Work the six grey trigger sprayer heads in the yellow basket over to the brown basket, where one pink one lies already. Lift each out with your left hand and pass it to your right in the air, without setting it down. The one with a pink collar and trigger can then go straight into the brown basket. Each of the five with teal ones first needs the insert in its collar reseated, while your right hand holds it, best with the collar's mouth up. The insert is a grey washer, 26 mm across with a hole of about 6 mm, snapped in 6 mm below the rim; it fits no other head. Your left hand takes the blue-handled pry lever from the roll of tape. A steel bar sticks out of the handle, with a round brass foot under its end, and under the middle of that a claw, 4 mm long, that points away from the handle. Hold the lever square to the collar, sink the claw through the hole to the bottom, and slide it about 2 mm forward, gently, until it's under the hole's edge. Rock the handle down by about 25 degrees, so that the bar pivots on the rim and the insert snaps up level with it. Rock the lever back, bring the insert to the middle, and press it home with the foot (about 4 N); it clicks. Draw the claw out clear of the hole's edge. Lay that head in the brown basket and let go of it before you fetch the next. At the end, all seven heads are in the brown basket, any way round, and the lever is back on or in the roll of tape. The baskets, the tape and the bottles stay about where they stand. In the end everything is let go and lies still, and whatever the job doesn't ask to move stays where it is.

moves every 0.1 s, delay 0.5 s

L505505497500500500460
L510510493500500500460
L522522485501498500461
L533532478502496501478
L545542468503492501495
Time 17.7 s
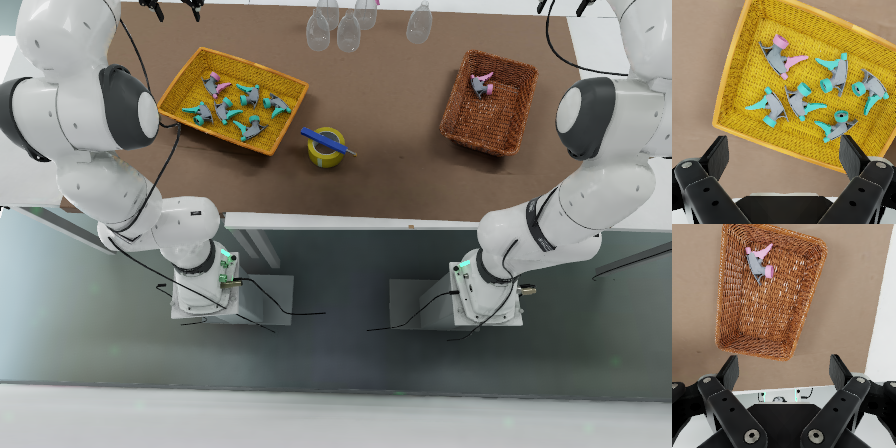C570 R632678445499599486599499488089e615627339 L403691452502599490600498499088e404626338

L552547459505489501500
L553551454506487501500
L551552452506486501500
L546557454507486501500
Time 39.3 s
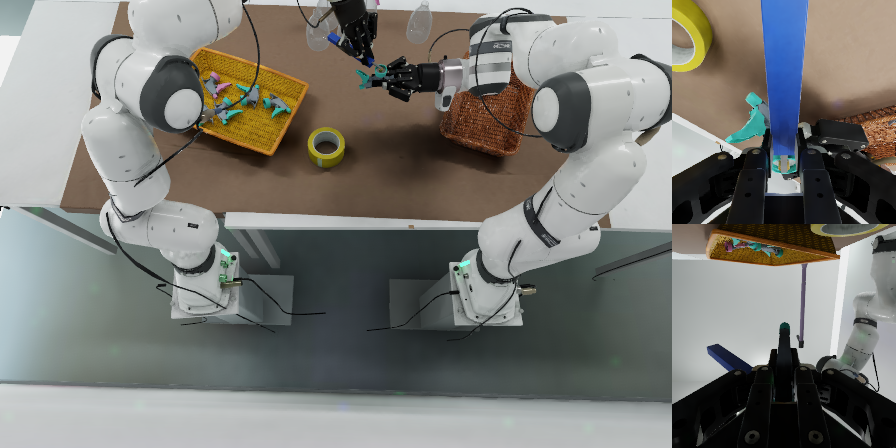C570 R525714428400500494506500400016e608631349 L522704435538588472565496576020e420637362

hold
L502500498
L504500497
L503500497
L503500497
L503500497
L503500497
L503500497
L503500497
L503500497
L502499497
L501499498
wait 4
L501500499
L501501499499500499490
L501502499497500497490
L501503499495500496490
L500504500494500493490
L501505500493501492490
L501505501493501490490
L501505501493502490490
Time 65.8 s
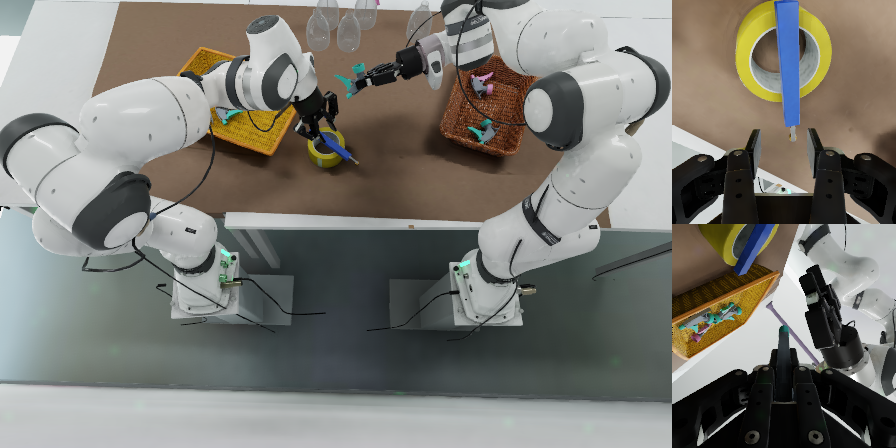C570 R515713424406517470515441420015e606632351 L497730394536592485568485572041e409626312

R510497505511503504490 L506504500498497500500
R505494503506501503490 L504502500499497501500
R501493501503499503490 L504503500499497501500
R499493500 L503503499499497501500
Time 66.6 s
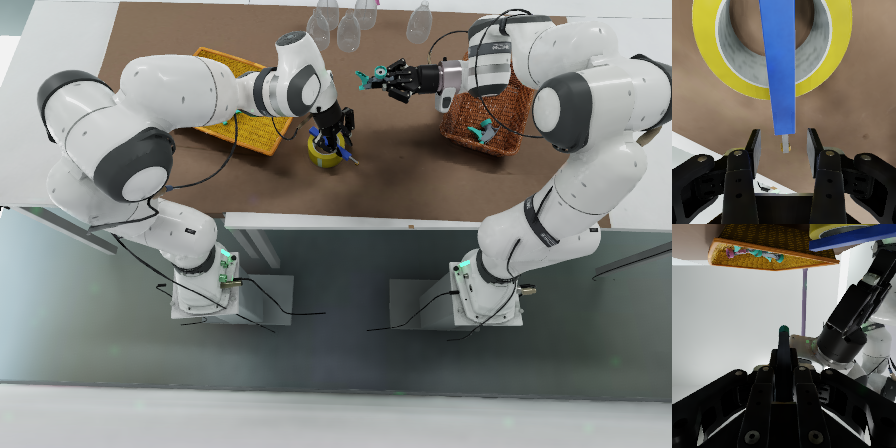C570 R525716428400502494505499400015e608631349 L507742391536590476567493574041e415626329

R499497501
R499498501
R498499501
R499500502
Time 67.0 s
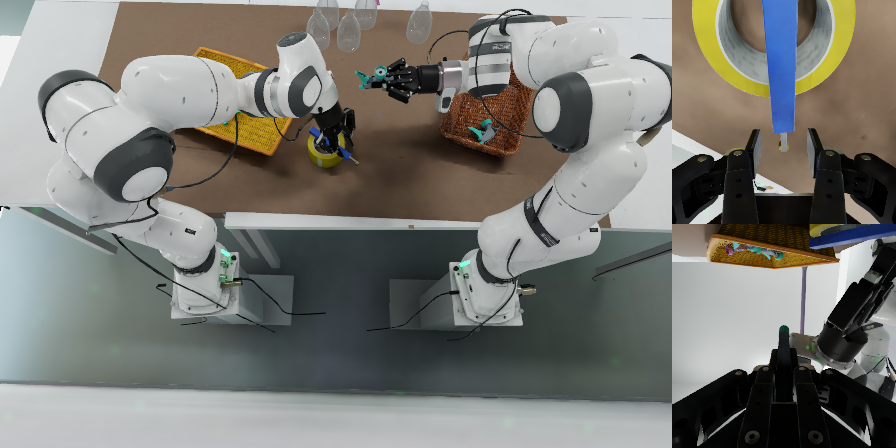C570 R525715428400501494506500400015e608631349 L508743391536590476565494576041e415626329

hold
hold
hold
R500502500
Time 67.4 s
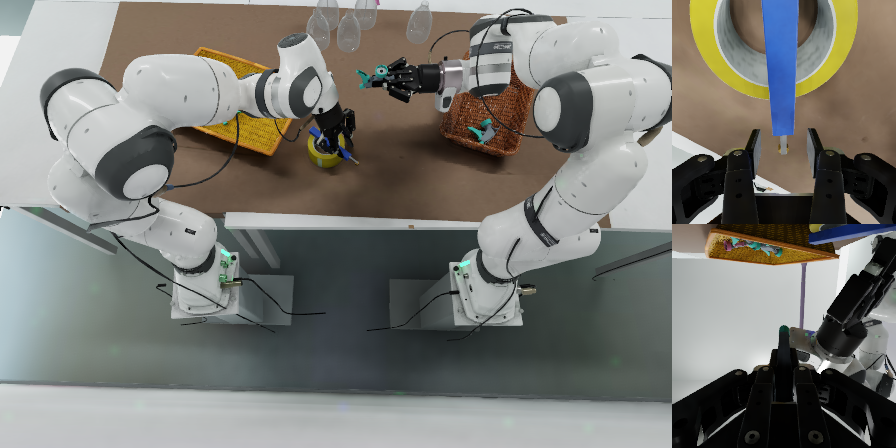C570 R525714428400500494506500400015e609631349 L508743391536590476565494576041e416626330

R500502500
R500502500
R500502500
R500502500 L499504500499500500500
R500502500 L499508500497500500500
R500502500 L499512499496499500500
R500502500 L499514500494499500500
R500502500 L499514501494498500500
L500511503495498500500
L501507503497499500500
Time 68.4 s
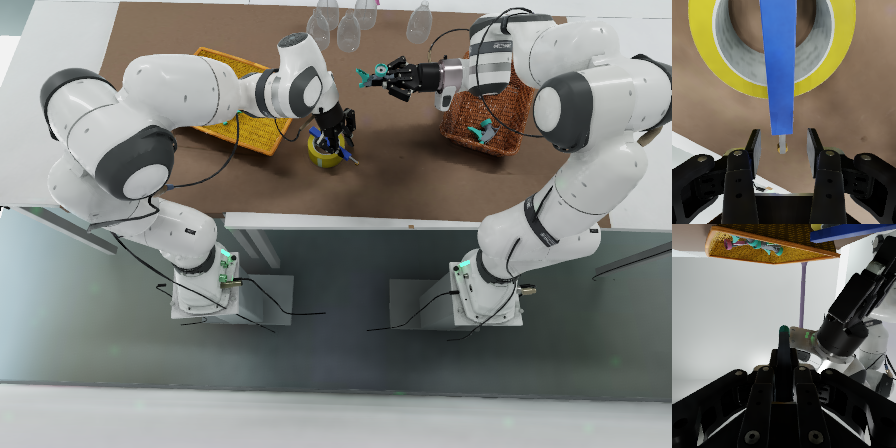C570 R525713428400500493507501400015e609631349 L508743391536590476565494576041e416626330

L501503503
L500500503
L499499503
L499499503
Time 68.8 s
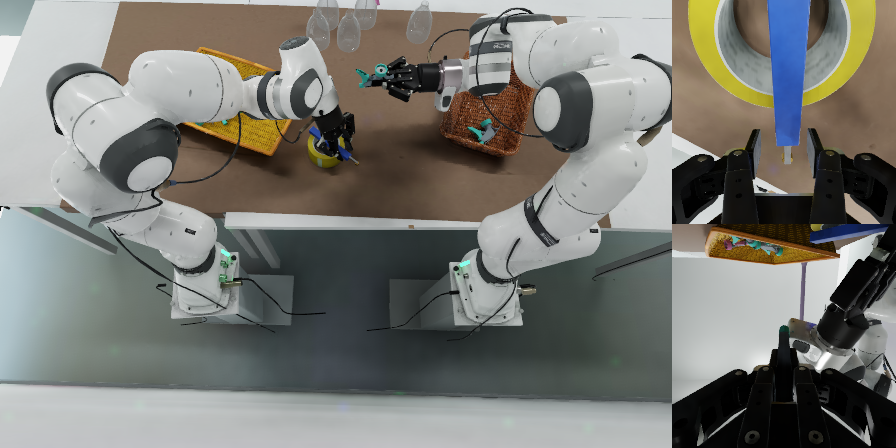C570 R525714428400500493507500400015e609631349 L508747390535590473565498576041e417626333

L499500502
L499500502
hold
L499501500499500500460
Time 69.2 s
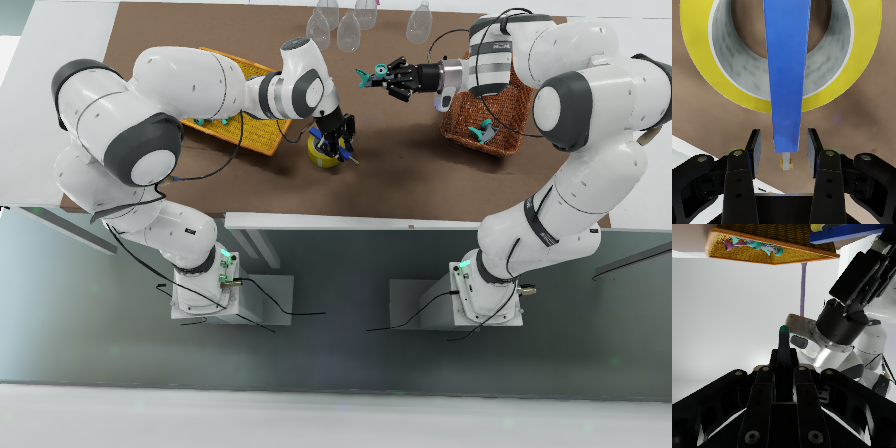C570 R525714428400500493507500400015e609631349 L508749390535589471564499577041e417627335

L500501499499500500460
L500500499499500500461
L500500499499500500478
L500500499499500500481
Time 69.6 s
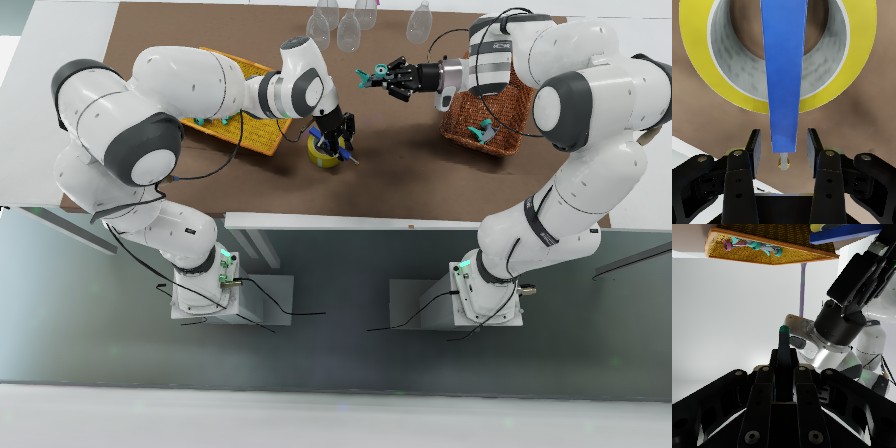C570 R525714428400500493507501400015e609631349 L508748391536589471564499577041e417627335

L500500499500500500481
L500492499500500500481
L500483499
L501463504
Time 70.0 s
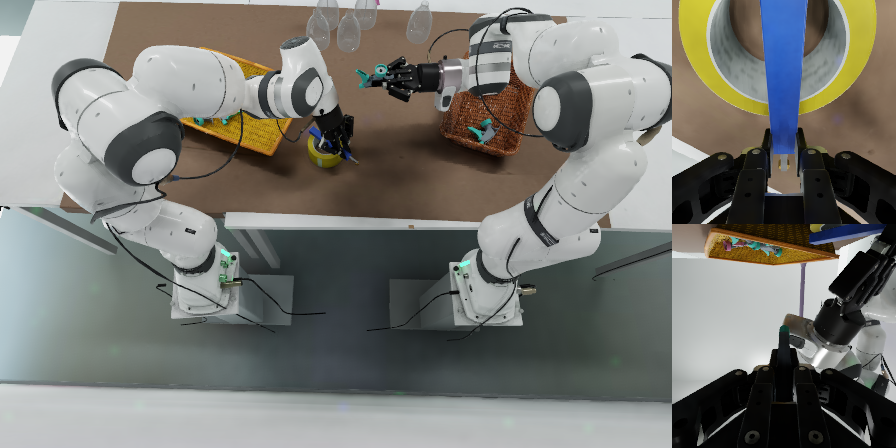C570 R525714428400500493507500400015e609631349 L508749391536589471564499577020e417627336

L501445510
L501427517
L501416522503500500490
L502412525504500500490
L504413527505500500490
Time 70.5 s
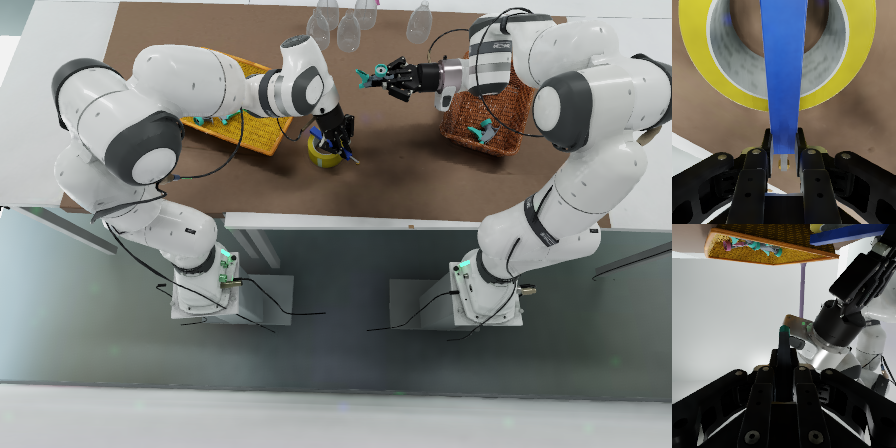C570 R525714428400500493507500400015e609631349 L509747391536588470564500577020e417627335

L507417532505501500490
L510422536504501500490
L515436548503501500490
L521450560
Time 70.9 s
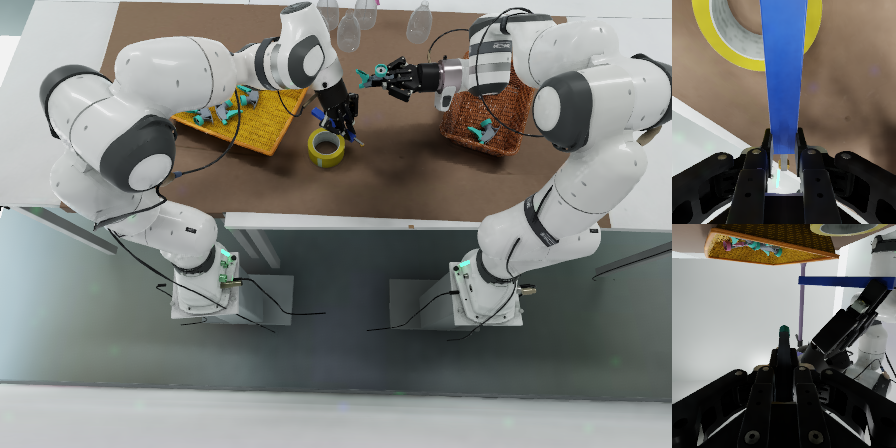C570 R525714428400500493507500400015e609631349 L511728397536588470564500577020e415626332

L525474567
L528491568
L527505557498502498490
L525510545498502498490
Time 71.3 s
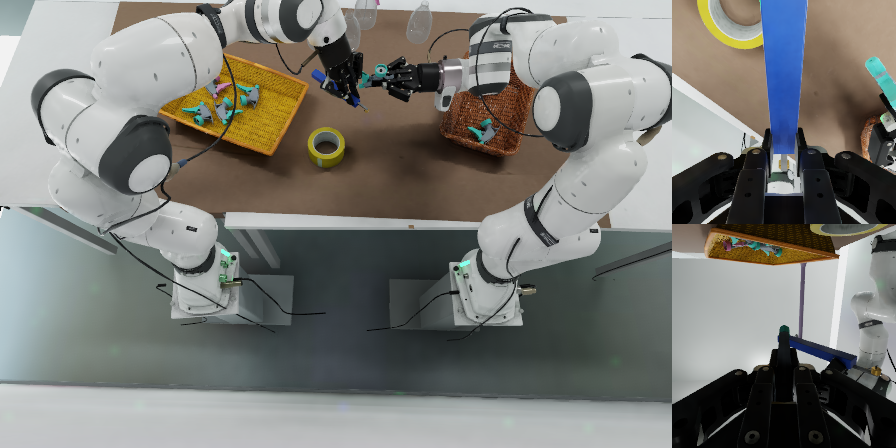C570 R525714428400500493507500400015e609631349 L512702407536590474564497577020e415626332

L520510525
L516507509
L512500499
L509495495
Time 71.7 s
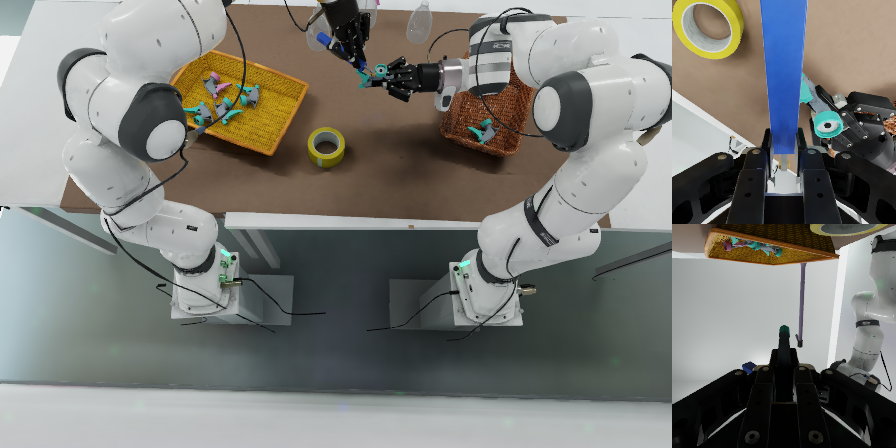C570 R525714428400500493507500400015e609631349 L516694425535591476563495577020e418630347

L507492495
L506492495
L506492495
L505494496
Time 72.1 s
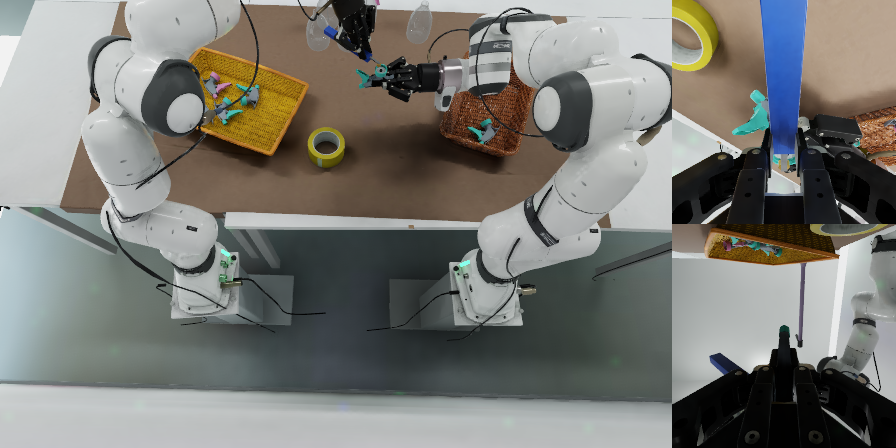C570 R525714428400500493507500400015e609631349 L520700436536589473564497577020e421636360

L503495496
L500497498
L498499499
L498500500
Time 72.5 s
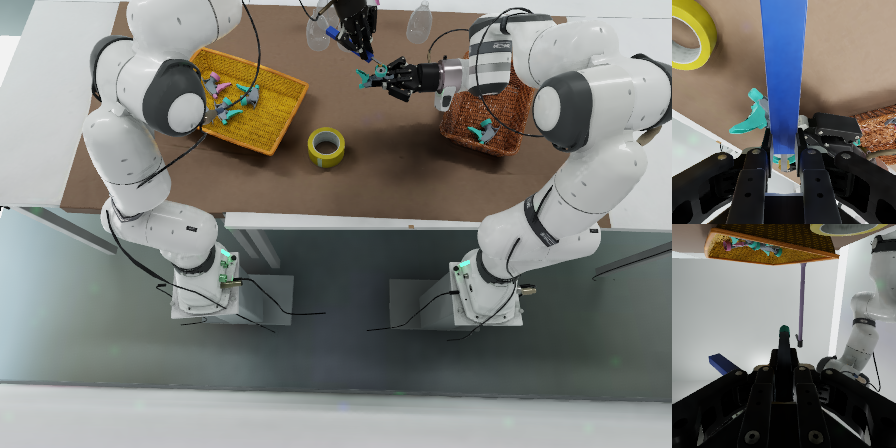C570 R525714428400500493507500400015e609631349 L521699435536589474564497577020e421636360

L498501500
L498502500
L498502500
L498502500
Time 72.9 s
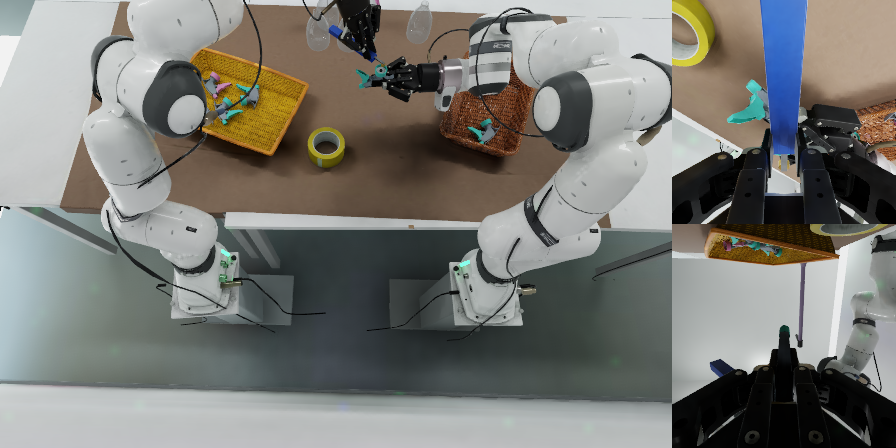C570 R525714428400500493507500400015e609631349 L522698434536590474565496576020e422636359

L498502500
L498501500
L499501500
hold
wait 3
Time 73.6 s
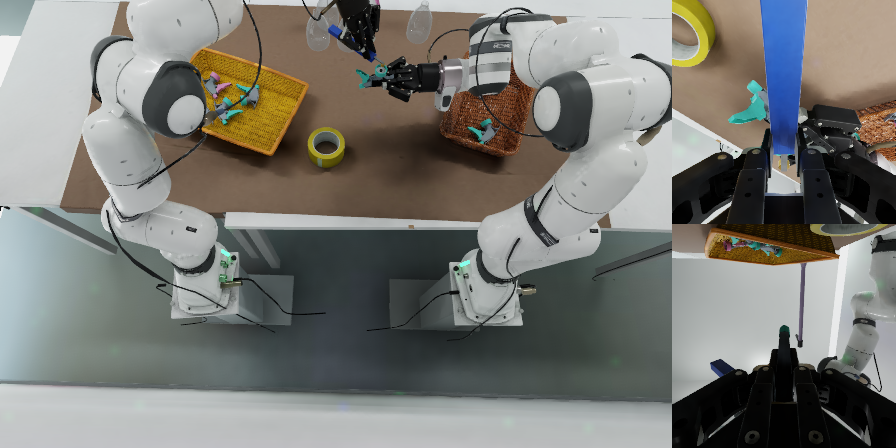C570 R525714428400500493507500400015e609631349 L522698434536590474565496576020e422636359

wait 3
L501503501
L500505501
L500507501
L500508501499500499490
L500508501
L501507501
L502505501
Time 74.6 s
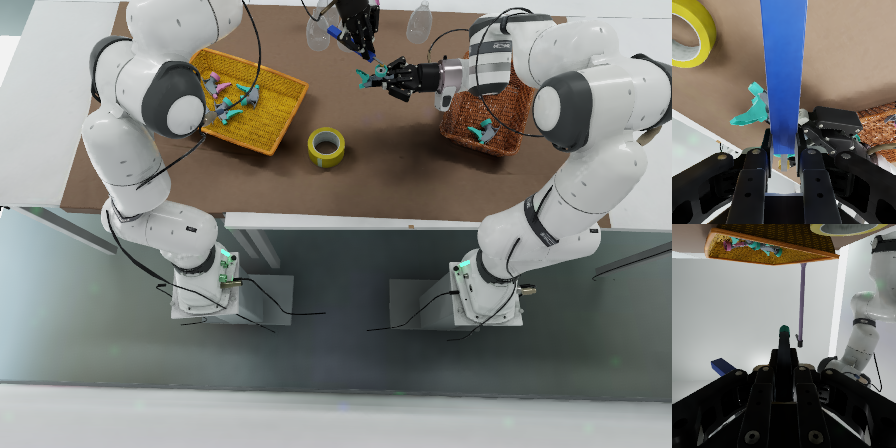C570 R525714428400500493507500400015e609631349 L522698434536590475564496576020e421635359

L503503500
L503501500
L503500500
L503500500
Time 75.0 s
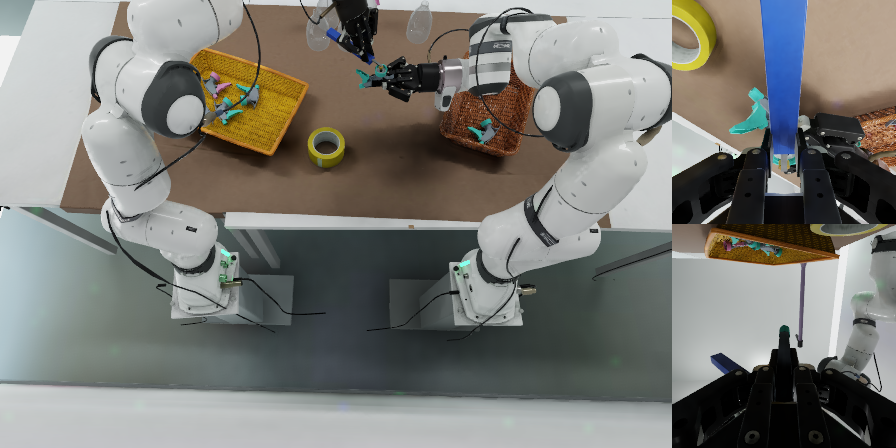C570 R525714428400500493507500400015e609631349 L521701435536590475564496577020e421635359

L503500500
L503500500
L503500500
L503500500
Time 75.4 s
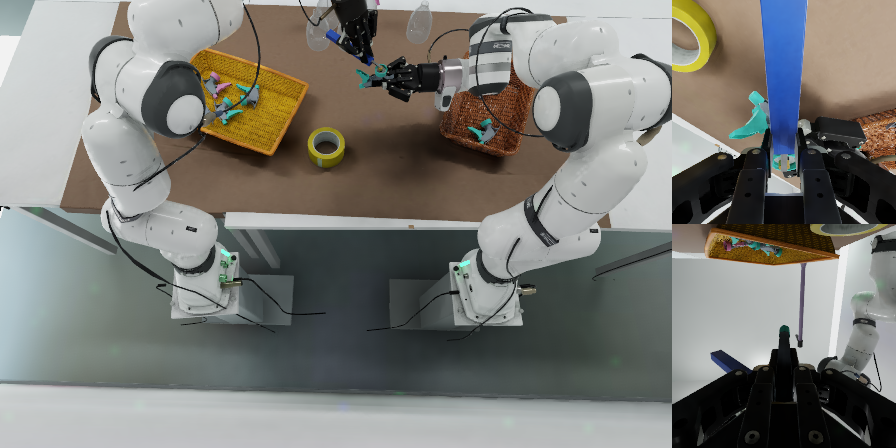C570 R525714428400500493507500400015e609631349 L521702435536590475564497577020e421635359

L503500500
L503500500
L502500500
hold
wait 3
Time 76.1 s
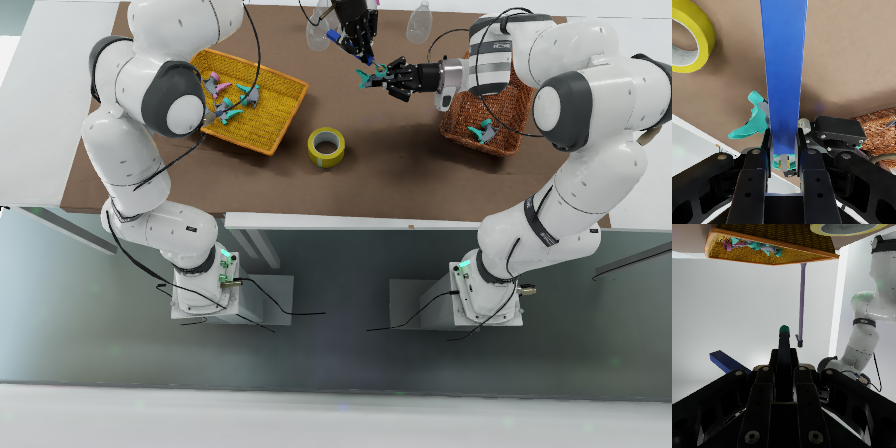C570 R525714428400500493507500400015e609631349 L521701435536590475564496576020e421635359

hold
hold
hold
hold
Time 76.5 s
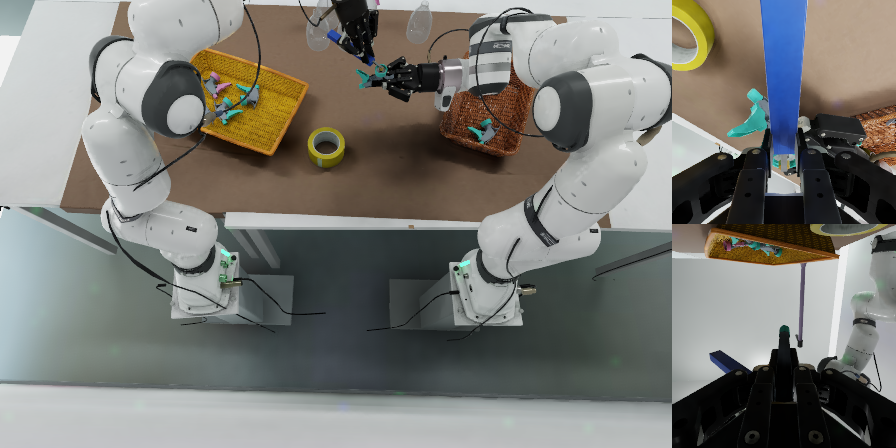C570 R525714428400500493507500400015e609631349 L522702434537589474564496576020e421635359

hold
hold
hold
L500501500
L500504500
L500504500
L500504500
L500504500
L500503500
L500502499
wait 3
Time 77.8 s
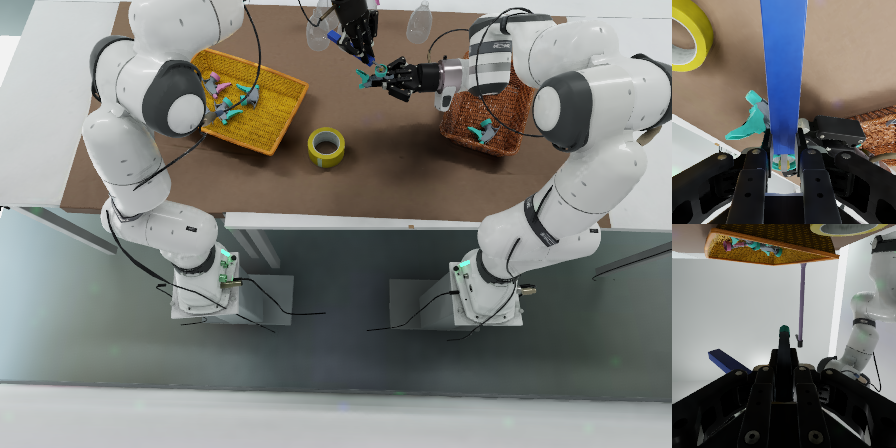C570 R525714428400500493507500400015e609631349 L522702435537589474564496576020e421636360

hold
L499501499
hold
hold
hold
L501500498
L502500497
L502500497
L502500497
L502500498
L501500498
L501500498
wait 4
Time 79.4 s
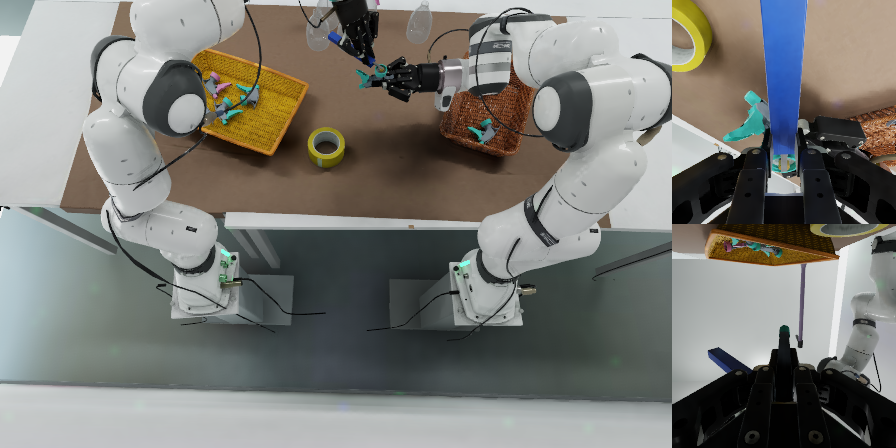C570 R525714428400500493507500400015e609631349 L522703434537589474564496576020e421636360

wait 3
L500500499499500500490
L501501499499500499490
L501502499497500497490
L501503499496500495490
L501503499494501492490
L501504500493501491490
L501504500492502490490
L502504501492502489490
L502504501492502489490
L502504501491502489490
L502504501491503489490
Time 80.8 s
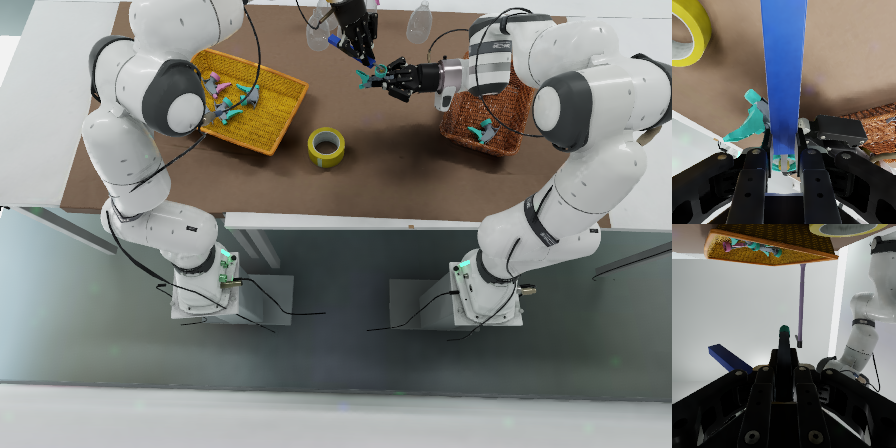C570 R525714428400500493507500400015e609631349 L522703434540587471563496577020e421636360

L501504501491503489490
L501504501491503489490
L500504502491503489490
L500504502492503489490
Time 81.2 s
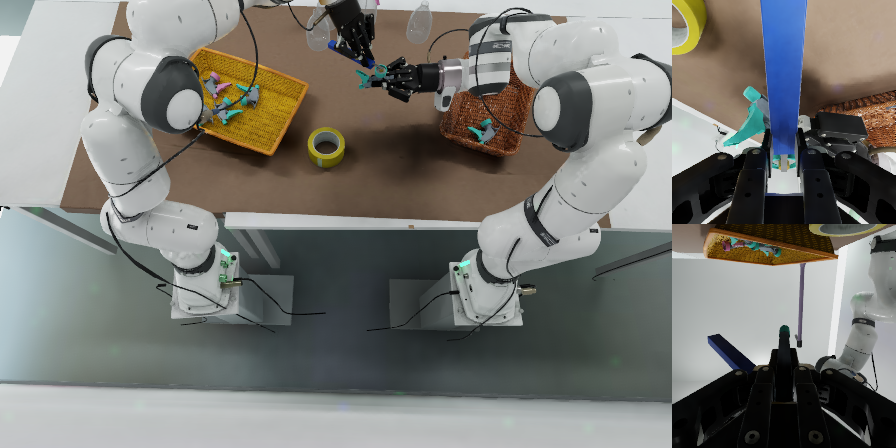C570 R525714428400500493507500400015e609631349 L522704434548581466563496578020e419636361

L499504503493503490490
L499503503494503492490
L498503503495503493490
L498502503497503495490
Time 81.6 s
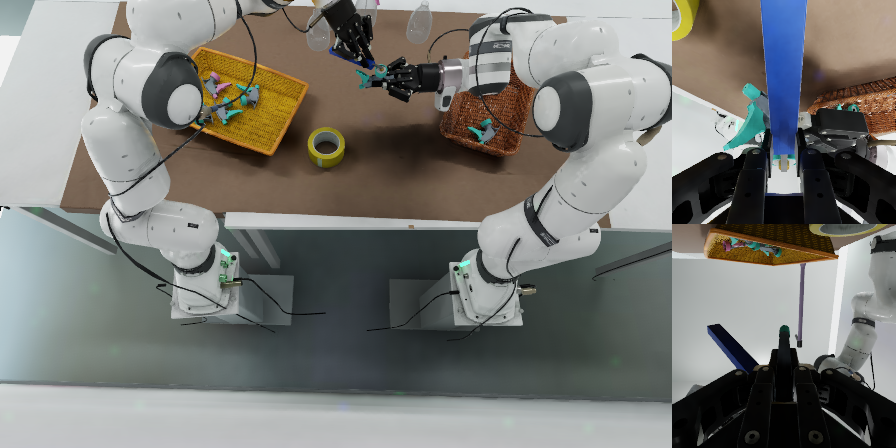C570 R525714428400500493507500400015e609631349 L522705434555573460562496578020e418637363

L498502503498503496490
L498502503498503497490
L498501503498503497490
L499501504498502498490
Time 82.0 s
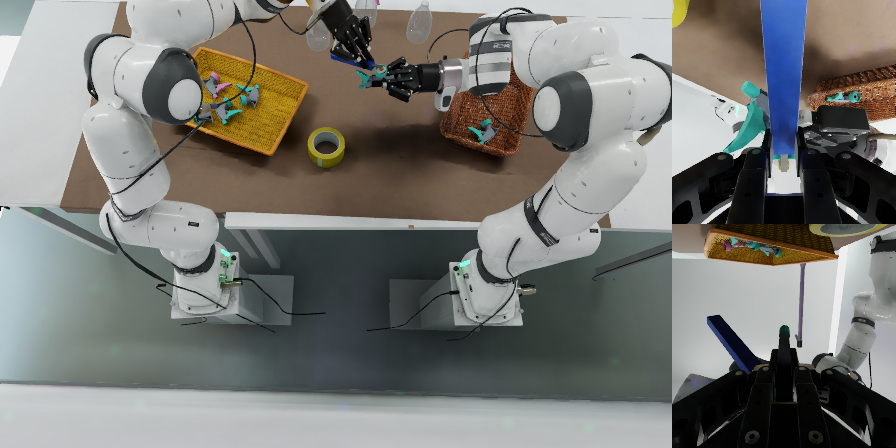C570 R525714428400500493507500400015e609631349 L522706434560566455562496578020e417638365

L500501504
L500500504
L500500503
L500499502
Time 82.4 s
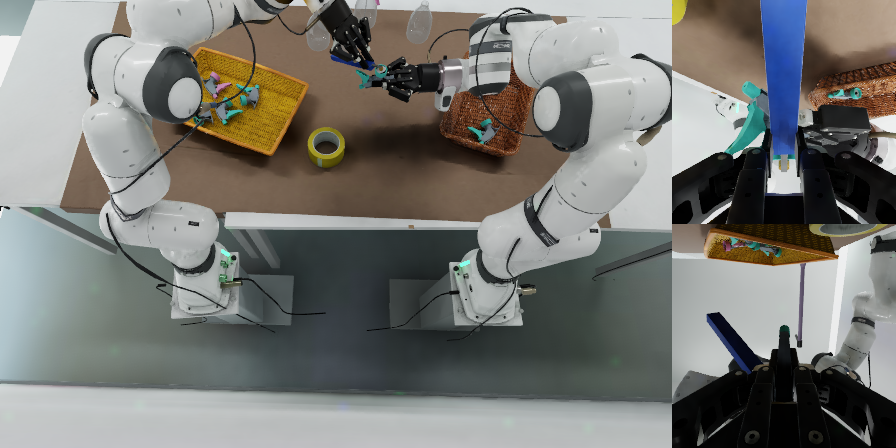C570 R525714428400500493507500400015e609631349 L522706434561564454563496578020e417639366

L501499502
L500499501
hold
hold
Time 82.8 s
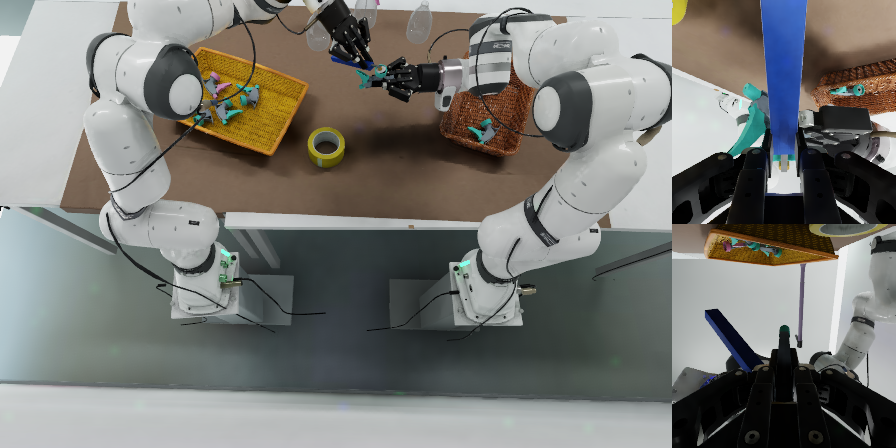C570 R525714428400500493507500400015e609631349 L522706434561562451564497577020e417640368

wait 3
L499501502
L498500502504499504490
L498499502506499507490
L499497501508499510490
L499496500510498513490
L499495500511497515490
L498494499512497516490
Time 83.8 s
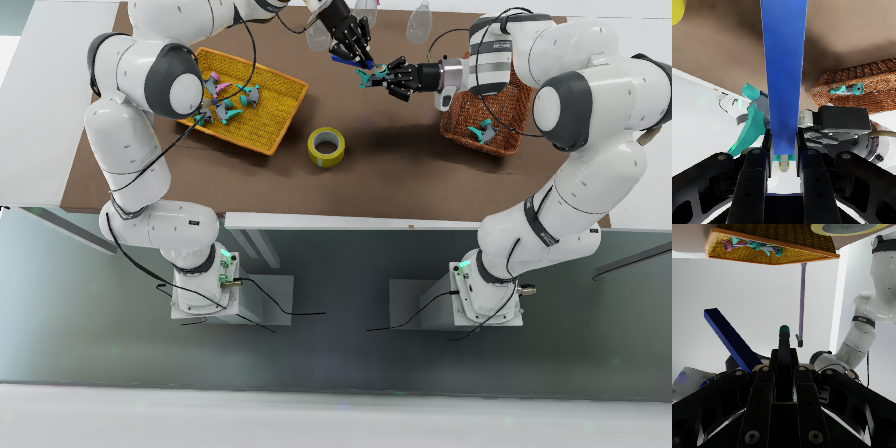C570 R525714428400500493507500400015e609631349 L522706435561562452564496576020e417640369

L498495499512497516490
L498495499512497515490
L498497498511497514490
L498498498510497513490
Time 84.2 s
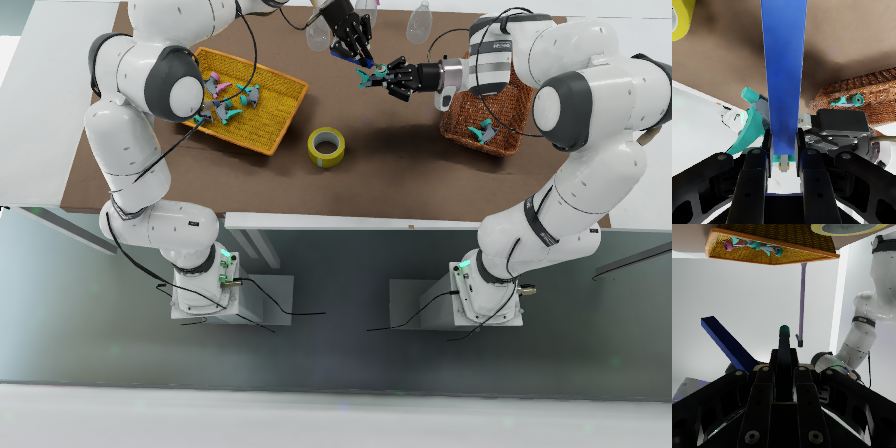C570 R525714428400500493507500400015e609631349 L522705435555571456566495575020e418639367

L497499498508497512490
L497501499507497510490
L497502499505497507490
L497503500503497505490
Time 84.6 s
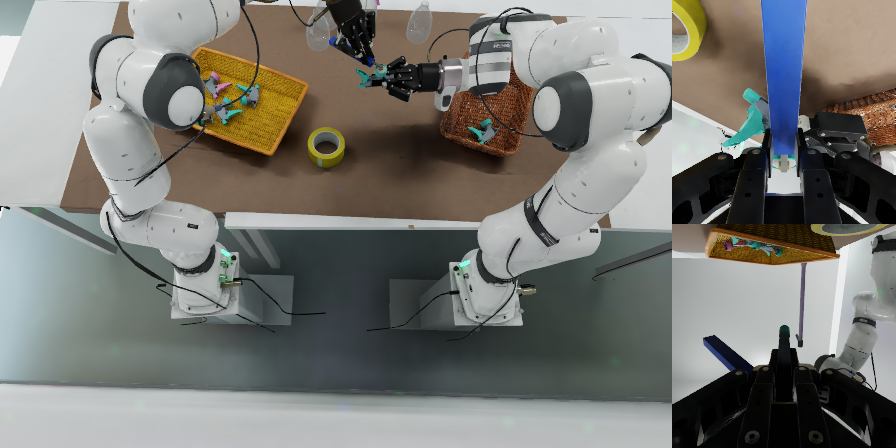C570 R525714428400500493507500400015e609631349 L522703435544583467566495575020e420637363

L497503500502497503490
L497503499501498502490
L497502499
L497502499
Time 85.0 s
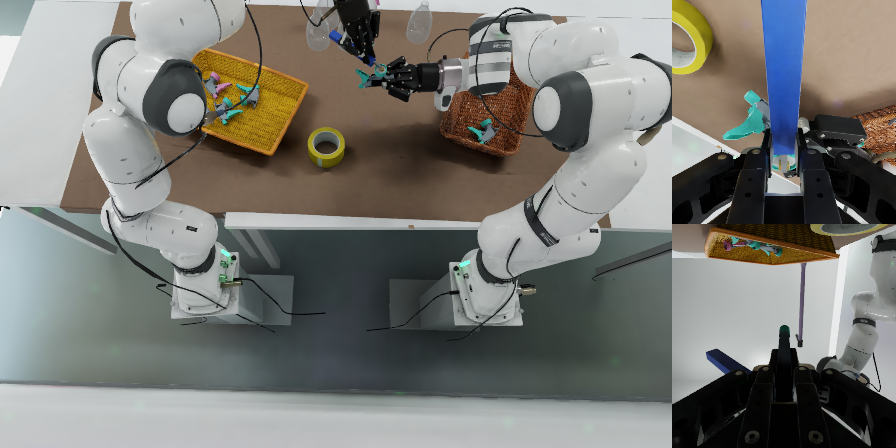C570 R525714428400500493507500400015e609631349 L522702435535590475566495575020e422636360

L497500499
L498499499500498501490
L498499500
L498499500
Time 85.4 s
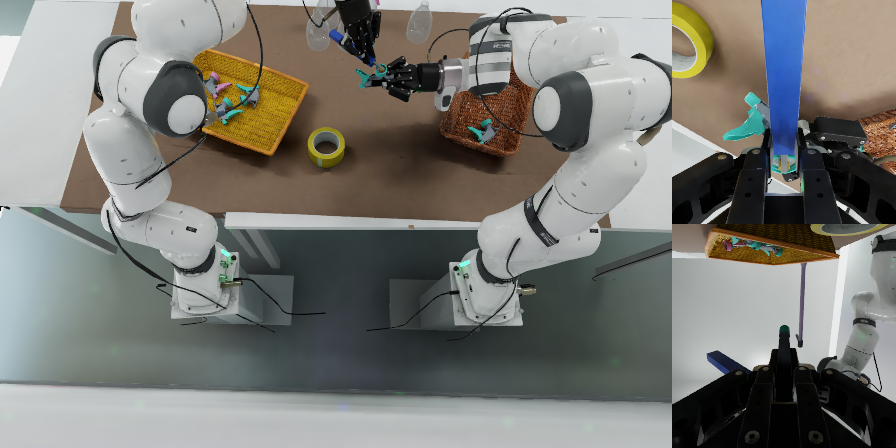C570 R525714428400500493507500400015e609631349 L522702435533591476566495575020e422636360

L498499499
L498499499
L498499499
L498499499
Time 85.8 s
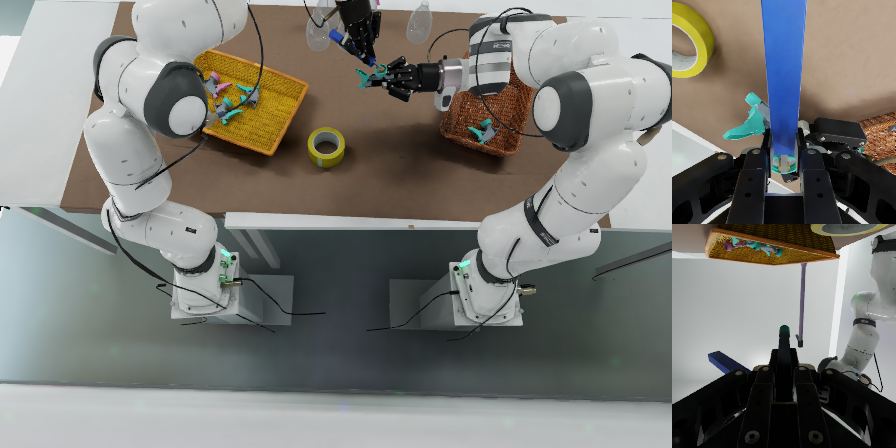C570 R525714428400500493507500400015e609631349 L522702435533592477565496576020e422636359

hold
hold
hold
hold
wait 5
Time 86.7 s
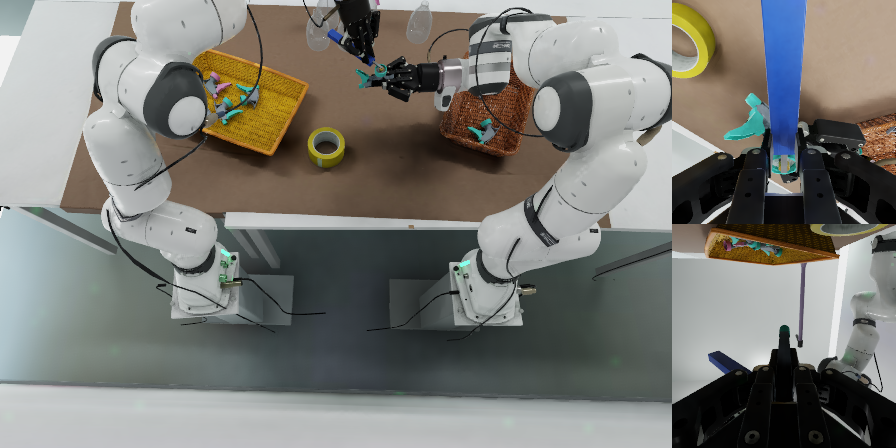C570 R525714428400500493507500400015e609631349 L522702435533592477564496576020e422636359

L500497500499500498490
L499495501498500497490
L499495501498500497490
L500495500498501497490
L500496500498501497490
L500496500498501497490
L500496500498501497490
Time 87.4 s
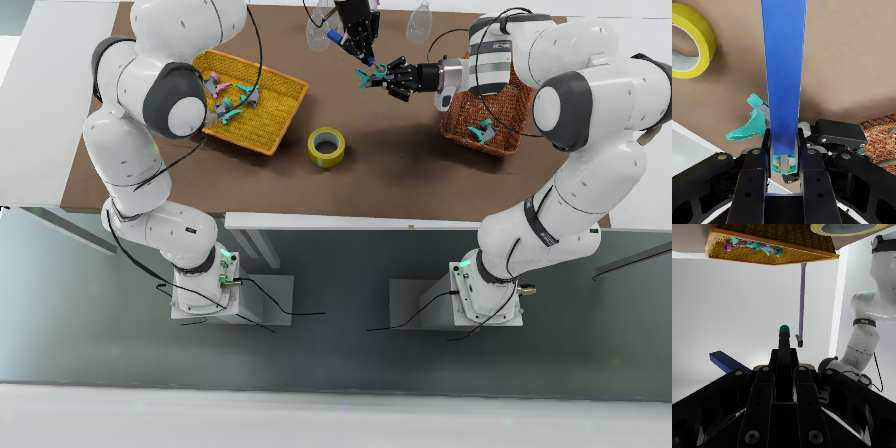C570 R525714428400500493507500400015e609631349 L521702435532592477564496576020e422635359

L500496500498501497490
L500497499499501498490
L501498498
L501499497
L501499497
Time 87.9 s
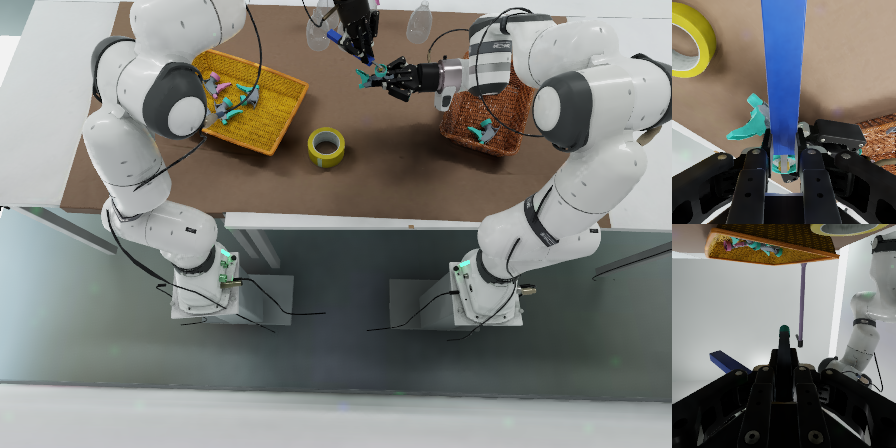C570 R525714428400500493507500400015e609631349 L521702435533592477564496577020e422635359

L501500498
hold
hold
hold
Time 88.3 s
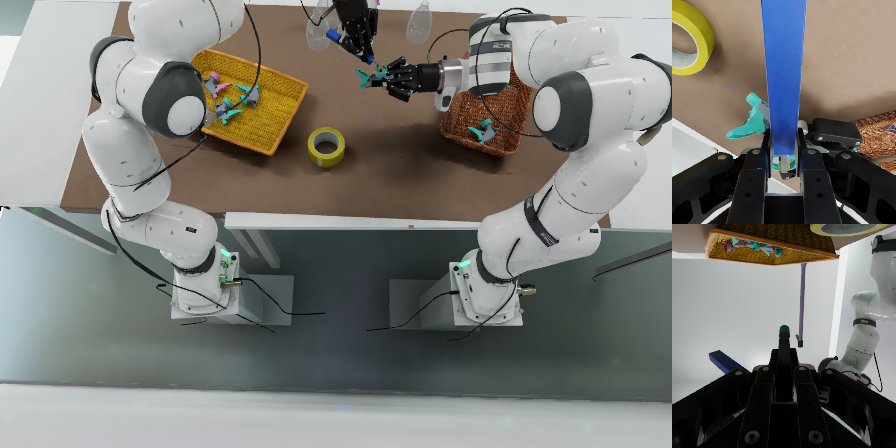C570 R525714428400500493507500400015e609631349 L521701435535591476563496577020e422635359

hold
hold
hold
L499491498
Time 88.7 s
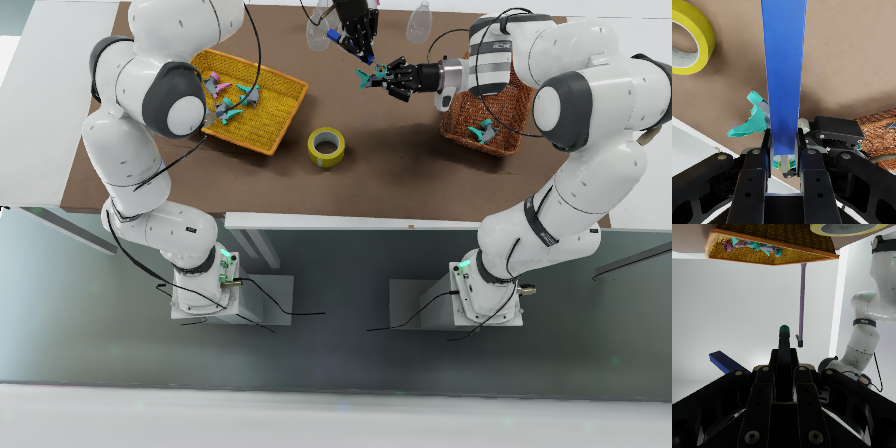C570 R525714428400500493507500400015e609631349 L521701435535591476564496577020e422635359

L498481496
L492476476
L486475458
L478490438499499500490
L471508424
R509501501 L467537425
R517502502 L468559433502498502490
